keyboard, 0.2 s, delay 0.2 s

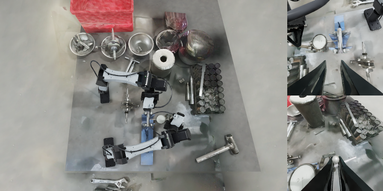R 191 1057 76, 24 71 67, 94 1 -34, 14. L 46 1026 151, 11 81 -58, -99 15 3, 36. Camera 1280, 0 98 21, 100 0 0

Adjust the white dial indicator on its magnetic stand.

R> a2 r23 w2 i3 q1 l6 z32 L> z2
